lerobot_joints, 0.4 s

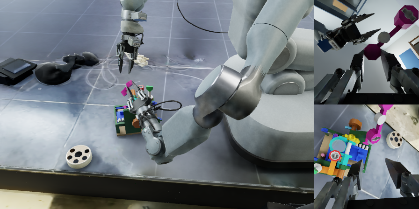R joints 16 46 -76 92 15 -3 -38, 491 -44 281, 14 52 -84, 81 43 40, 41. L joints 16 -51 82 -58 53 33 -75, 459 69 288, 39 -89 24, 76 17 -62, 26. Camera 368 863 873, -1 -76 -65, -100 2 0
{"right_j1.pos": 16.3, "right_j2.pos": 45.6, "right_j3.pos": -75.8, "right_j4.pos": 92.3, "right_j5.pos": 15.5, "right_j6.pos": -3.0, "right_j7.pos": -37.8, "right_grip.pos": 40, "left_j1.pos": 16.4, "left_j2.pos": -50.7, "left_j3.pos": 81.7, "left_j4.pos": -57.9, "left_j5.pos": 52.9, "left_j6.pos": 32.9, "left_j7.pos": -75.5, "left_grip.pos": 26}

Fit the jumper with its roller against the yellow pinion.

{"right_j1.pos": 16.3, "right_j2.pos": 45.6, "right_j3.pos": -75.8, "right_j4.pos": 92.3, "right_j5.pos": 15.5, "right_j6.pos": -3.0, "right_j7.pos": -37.8, "right_grip.pos": 41, "left_j1.pos": 6.8, "left_j2.pos": -47.3, "left_j3.pos": 86.0, "left_j4.pos": -65.1, "left_j5.pos": 69.7, "left_j6.pos": 35.7, "left_j7.pos": -63.0, "left_grip.pos": 0}
